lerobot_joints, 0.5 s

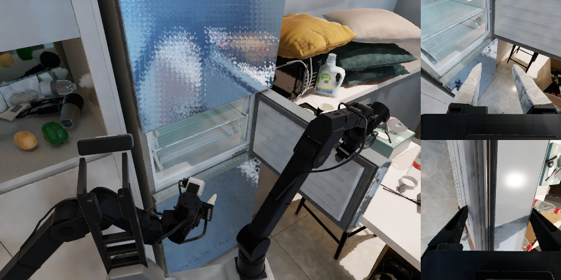R joints -68 124 -114 52 17 -89, 221 -742 25, 41 -31 -86, 34 -82 46, 96. L joints -87 134 -83 -35 51 -11, 156 -222 -3, 79 -55 -27, -58 -82 -1, 51. Camera -436 -106 709, 76 -17 -63, -22 -98 0
{"right_j1.pos": -67.7, "right_j2.pos": 123.6, "right_j3.pos": -114.3, "right_j4.pos": 52.0, "right_j5.pos": 17.0, "right_j6.pos": -88.7, "right_grip.pos": 95, "left_j1.pos": -86.8, "left_j2.pos": 133.9, "left_j3.pos": -82.9, "left_j4.pos": -34.6, "left_j5.pos": 51.4, "left_j6.pos": -11.3, "left_grip.pos": 51}

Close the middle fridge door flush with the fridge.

{"right_j1.pos": -66.4, "right_j2.pos": 115.9, "right_j3.pos": -101.2, "right_j4.pos": 48.7, "right_j5.pos": 14.3, "right_j6.pos": -83.1, "right_grip.pos": 95, "left_j1.pos": -87.1, "left_j2.pos": 133.8, "left_j3.pos": -83.1, "left_j4.pos": -34.6, "left_j5.pos": 51.7, "left_j6.pos": -11.4, "left_grip.pos": 52}
